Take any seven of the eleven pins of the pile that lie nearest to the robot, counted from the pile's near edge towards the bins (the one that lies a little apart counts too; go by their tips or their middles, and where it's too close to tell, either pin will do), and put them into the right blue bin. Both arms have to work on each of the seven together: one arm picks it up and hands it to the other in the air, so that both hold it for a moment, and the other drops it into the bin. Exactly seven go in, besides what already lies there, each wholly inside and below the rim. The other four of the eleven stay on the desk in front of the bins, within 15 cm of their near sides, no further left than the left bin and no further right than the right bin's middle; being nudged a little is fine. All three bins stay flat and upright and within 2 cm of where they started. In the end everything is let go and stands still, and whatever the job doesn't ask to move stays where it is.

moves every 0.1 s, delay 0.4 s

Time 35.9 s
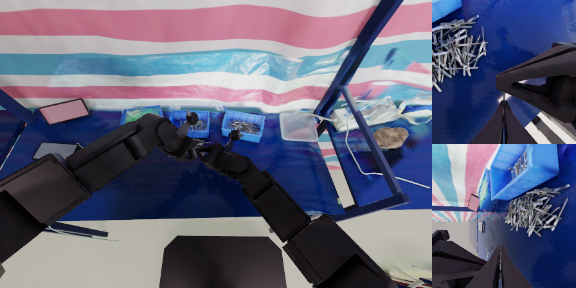C560 R483634328424536554541591496002e569604243 L482635319541591494576463447000e404577271

R502502500
L500499500500501500514
L500499500500500500513
L500499501500500500510
R499498500
R499497501
R500497501
R508494509500501500498 L496493499
R517491517499502499498 L493485500
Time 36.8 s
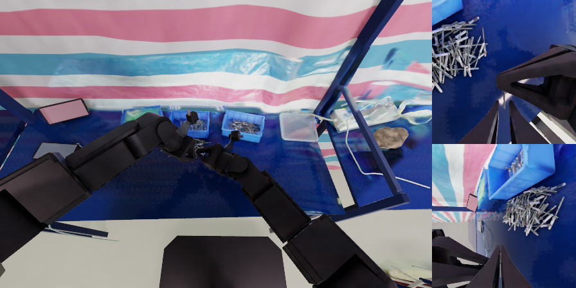C560 R484635327424537553541591495002e569604243 L482635320541591494576463446013e403577271

R531486531492508496498 L484486506503505504500
R543479543487514493498 L481490510505512508500
R543467551488516493498 L474498514506516512500e491474521
R539465550488515494498 L469504514506517514500e491472522
R538472546488515494498 L459510515506517518500
R536477544487515494498 L461512514505516517500
R534486542486514494498 L468519512504516516500
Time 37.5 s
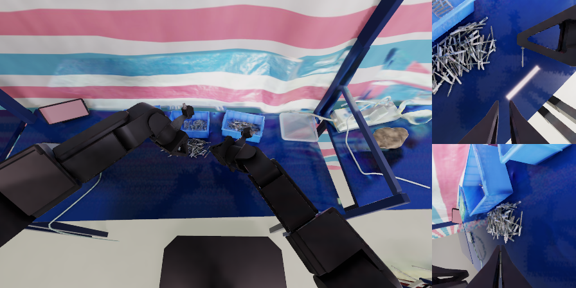C560 R497638334436557552548582468002e570603246 L476630322534594493571469437013e400572274

R535494543485515493498 L470523511505517516500
R534513537483515492498 L482530505502509510500e508496512
R528526531484514493498 L495533500499501504500e511504508
R515529517489508496498 L499532498
R505524507495503499498 L505529497
